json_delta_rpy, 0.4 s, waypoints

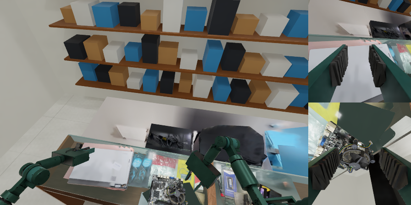R 325 -203 107, -28 32 -90, -84 -54 7, 58. L 480 355 182, 64 -39 -66, -30 -92 25, 30. Base. Camera 59 -2 948, 73 -1 -69, -1 -100 0

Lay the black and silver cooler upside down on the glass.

{"right": {"position": {"x": 20.3, "y": -8.0, "z": -16.4}, "rotation": {"roll": 0.1, "pitch": 5.6, "yaw": -0.7}}, "left": {"position": {"x": -0.1, "y": 0.0, "z": -0.2}, "grip": 0.37}, "base": {"forward": -0.2, "left": -0.2, "turn_left": 0.0}}
